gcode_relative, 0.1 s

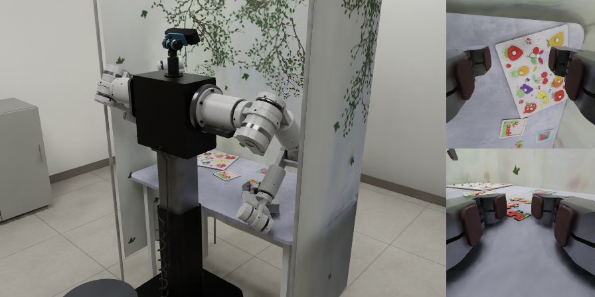R 406 -103 18, 75 65 -9, 65 -76 -4, 44. L 442 434 117, 26 0 -97, 96 -3 26, 102. Camera -1083 -1141 869, 72 60 -34, 64 -77 0

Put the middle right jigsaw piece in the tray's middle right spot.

T1 G91 G1 X-0.4 Y1.8 Z8.3 A0.0 B0.0 C0.0 S43.8
